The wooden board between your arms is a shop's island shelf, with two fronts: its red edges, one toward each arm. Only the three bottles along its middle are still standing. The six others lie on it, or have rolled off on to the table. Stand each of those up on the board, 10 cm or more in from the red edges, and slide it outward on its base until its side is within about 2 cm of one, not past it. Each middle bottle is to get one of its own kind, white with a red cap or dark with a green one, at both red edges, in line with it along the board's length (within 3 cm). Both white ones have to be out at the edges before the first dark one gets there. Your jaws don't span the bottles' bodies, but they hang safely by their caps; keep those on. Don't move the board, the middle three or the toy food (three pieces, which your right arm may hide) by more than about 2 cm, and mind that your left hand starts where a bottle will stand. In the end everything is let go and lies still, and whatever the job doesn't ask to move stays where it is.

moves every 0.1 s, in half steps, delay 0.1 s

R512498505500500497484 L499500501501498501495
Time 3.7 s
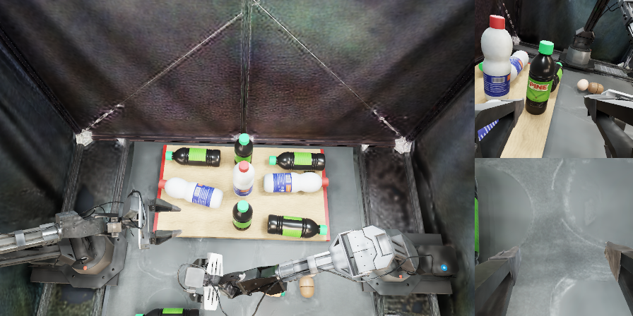C565 R466791287428567516511489599059 L463761322598517508488520597060

R523496513500500494484 L499500501504496504495
R553484531501502490490 L496502507508490512500
R576464541499502489500 L495500509511486518500
R603452553499502486500 L494494516513486528500
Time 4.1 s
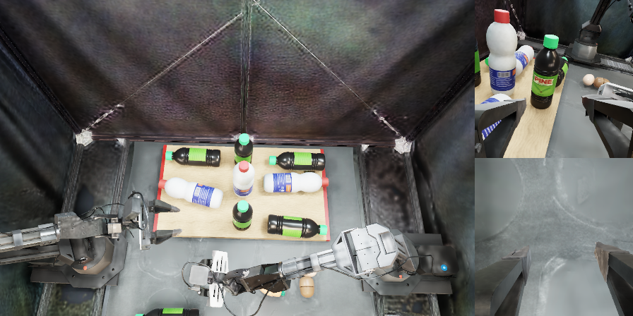C565 R474793291433573517510487599047 L462764323596524514482514597057

R621452562497502482500 L493492517511486536500
R630456567499502480500 L488492529513492546500
R632460568499504480500 L488490535513494546500
R585472543496504489500 L491490522504500535500
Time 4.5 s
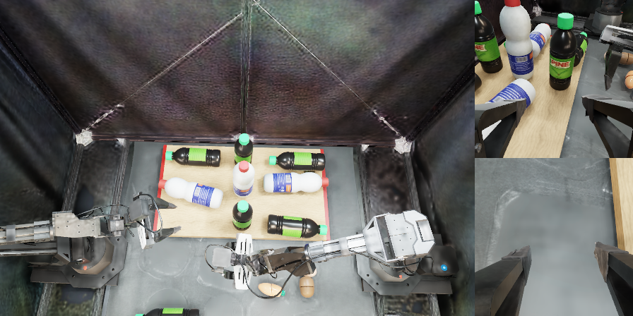C565 R498786304444581518508484598047 L460765327584549523476496597057

R585474543498504487500 L485492529496502534500
R604474554500502482500 L479494545497504540500
R622466570501502477500 L470496564497506546500
R627466580501506474500 L466498572496510547500
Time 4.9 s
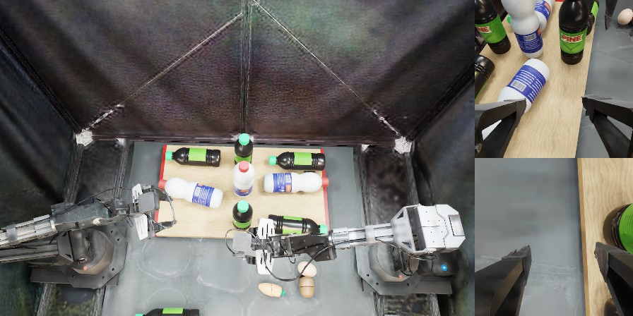C565 R516781314455587519506482598047 L455767335568571519484489598057

R627466580501506474500 L465500570494516546500
R627470580501504472500 L463502569494518543500
R624472583501504472500 L467508564494522543500
R623476584502504470500 L469510563494524543500
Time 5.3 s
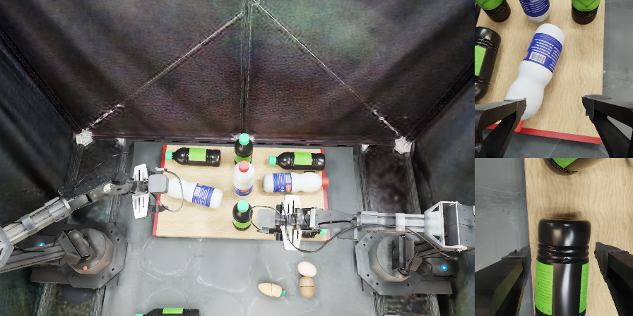C565 R539775330471593522504478597047 L449771346546588508501491600057

R619484589501504472500 L470518559496524544500
R616492592500502470500 L468522557496522544500
R614502595498502472500 L472524553497520543500
R611510598497502473500 L475522553500520540500
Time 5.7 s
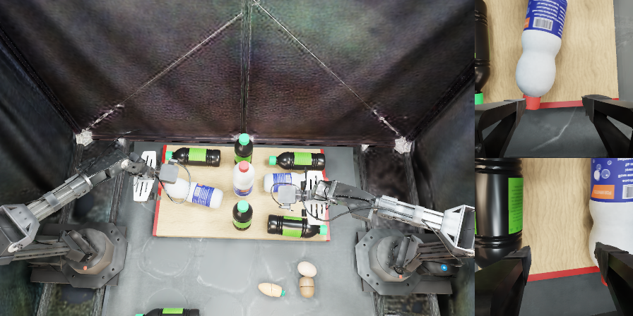C565 R560774347488596523500476597047 L443777354520598499517497598057

R599520587497502479500 L480522547502518534500
R587530580496502483500 L483520541502514528500
R567540560495500485500 L488520532504510520500
R555546549495500488500 L494520524504508514500
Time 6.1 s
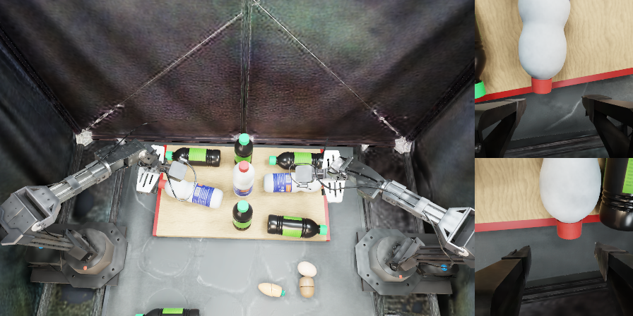C565 R575778360498597523498477597047 L439783360503600497525502597057

R532542531497500492500 L501512517505506507500
R517538517 L502506513504504504500
R506526505 L503498508
R501518501 L505492507
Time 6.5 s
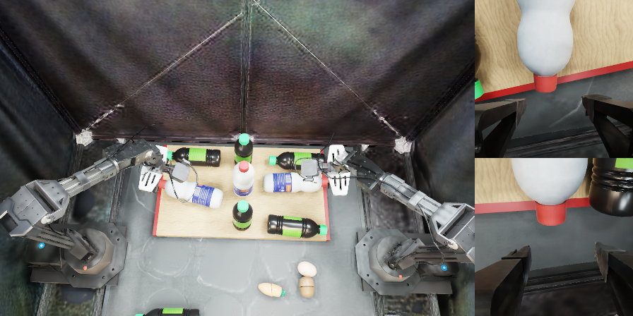C565 R578782363500597522498478597047 L439786361499600497527503596057

R500512500 L503488505
R500510500 L503488505
R501508499 L503488505
R501508499 L504488504
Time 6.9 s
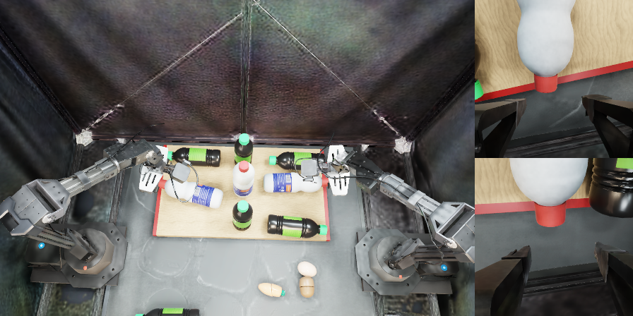C565 R578782364500598522498478597047 L439786361499600497527503596057

R501506499 L504488504
R500504500 L502490504
R499502499 L503492503
L501494501
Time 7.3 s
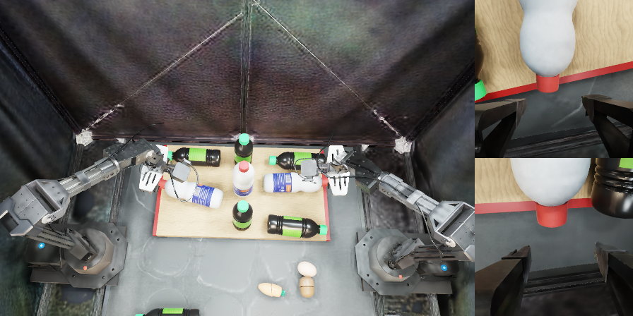C565 R578783364501598521497479598047 L439785362499600499527502596057

hold
hold
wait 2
R500512500 L500510503
R497524500 L499520507501502499500
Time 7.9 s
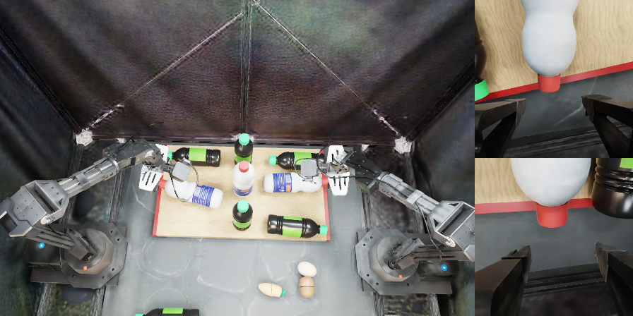C565 R578784363501598521497479598047 L440785362500600499527501596057

R496546504497500500500 L499544510
R496562507 L496566507499504501500
R498564509 L492570503
R501556508 L489566501
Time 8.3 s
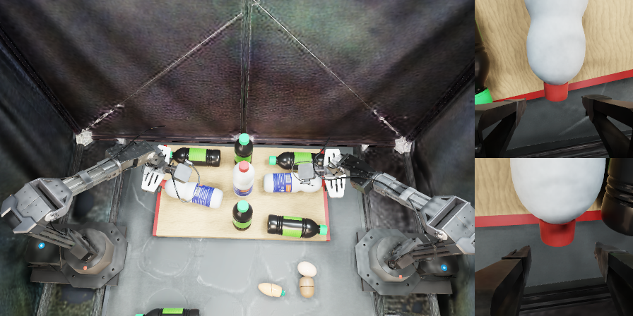C565 R577793364500598520496480598047 L441792364502600501530498595057

R503540508 L489552498
R502528507 L487542497
R502516504 L487530494
R503506503 L487520497
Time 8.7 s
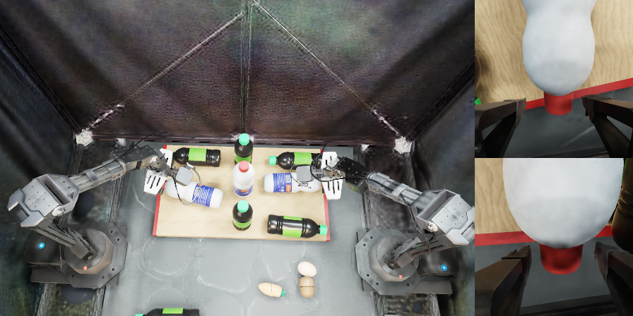C565 R577799365500598520496480598047 L441797364502600502530498595057

L488516495
L486514495
L487514494
L487514494
L490512496
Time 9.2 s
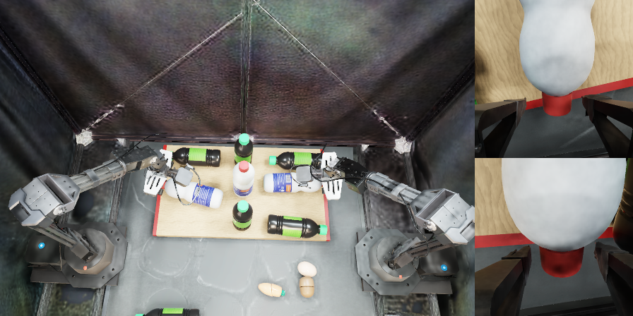C565 R577799365500598520497480598047 L440798364501600500529499596057

L496508499
L499504499
hold
hold
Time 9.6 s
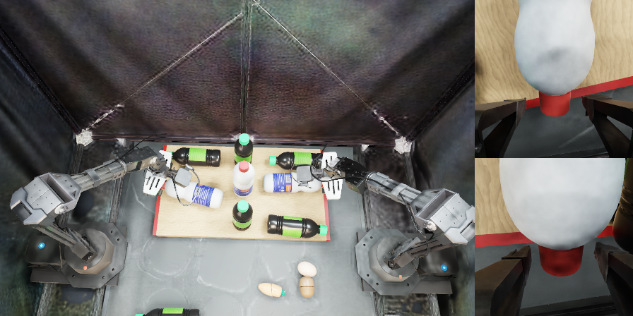C565 R578799365500598520497480598047 L440799364500600500529500596057

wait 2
R500500500500500500460 L500498500500500500460
R499500499500500500460 L500498500500500500460
R500500500500500500468 L500500500500500500460
R500500500500500500470 L500500500500500500471
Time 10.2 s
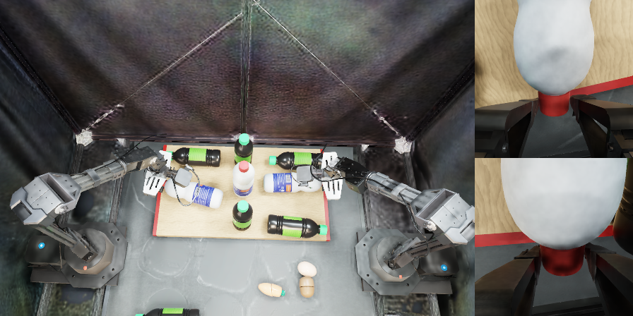C565 R578799365501598520497480598031 L440799364500600500529500596031

R499500499500500500470 L500498500500500500471
R500500500500500500470 L500498500500500500471
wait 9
R500492500497500500504 L500492500500500500504
R500482500 L500484500
R496456502496500502500 L503460500
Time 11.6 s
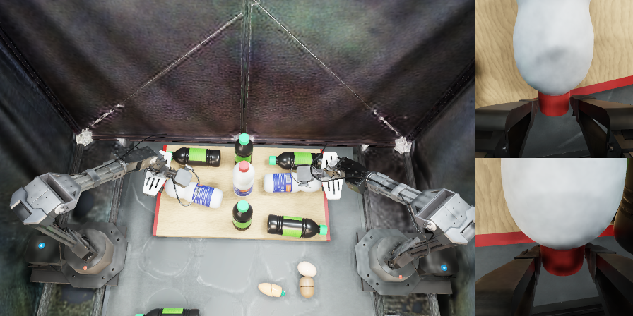C565 R578798365501598518498482598031 L439798363499600499529502596031

R490432505497498503500 L507436501501500496500
R476402506495500506500 L520408502502500494500
R466384508492500506500 L530388502504500493500
R448370508491500508500 L549374495502500491500
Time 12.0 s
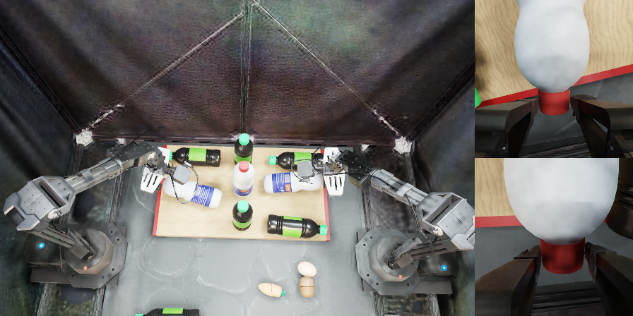C565 R576786364501599513498487599032 L440787363499600498530502595031

R434366506491498508500 L562368490504498490500
R412370503491498508500 L576372484502498491500
R401382501489498506500 L587378480504500490500
R392398498489498506500 L596390476502500491500
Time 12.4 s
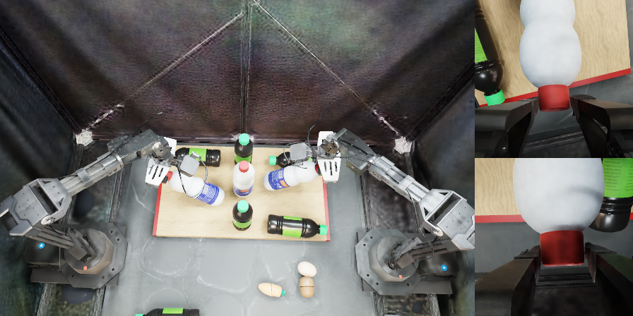C565 R562763365498600506499494600031 L453765359503600498529501596031

R391410497490496505500 L599404475501500493500
R405430496493510505500 L592422477502508494500
R418442497496522504500 L582436479502516494500
R439454494497542503500 L566448489504534496500
